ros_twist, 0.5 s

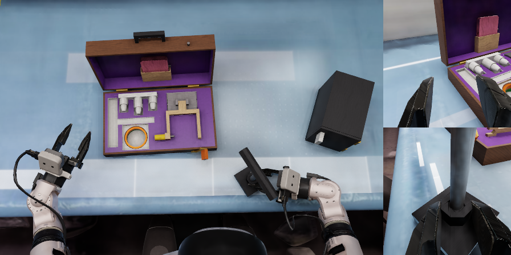R 216 -125 24, 23 92 -31, 97 -24 0, 28. L 319 303 95, 92 -37 -9, -37 -93 1, 45. Camera 98 33 940, 27 0 -96, 0 -100 0

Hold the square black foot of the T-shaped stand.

right_twist: {linear: {x: 0.000, y: 0.001, z: 0.000}, angular: {x: 0.02, y: -0.01, z: 0.00}}
right_gripper: {position: 0.000}
left_twist: {linear: {x: 0.000, y: 0.000, z: 0.000}, angular: {x: 0.00, y: 0.00, z: 0.00}}
left_gripper: {position: 0.045}
